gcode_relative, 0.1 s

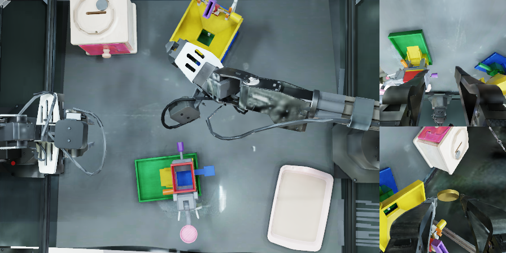R 197 47 239, 48 63 -61, 27 56 79, 29. L 19 235 222, 1 -49 -87, 100 1 1, 36. Camera 6 -4 876, 5 3 -100, 1 -100 -3

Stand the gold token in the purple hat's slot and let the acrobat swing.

T1 G91 G1 X2.6 Y-3.7 Z5.6 A2.3 B1.7 C-2.6 S0.0
T2 G91 G1 X0.0 Y0.0 Z0.0 A0.0 B0.0 C0.0 S37.0
